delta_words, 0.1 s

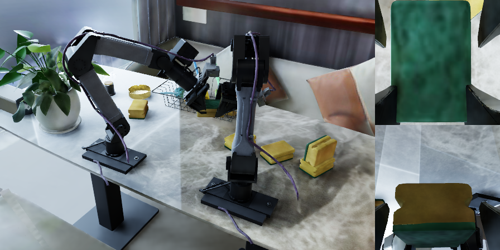R 108 621 1133, -24 97 -1, -1 -2 -100, 87. L 56 617 1133, 75 66 -1, -1 -1 -100, 51. Camera 757, 0 52 85, 100 0 0

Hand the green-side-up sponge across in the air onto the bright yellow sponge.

R right 0 tipaway 0 open 1 L right 0 close 7
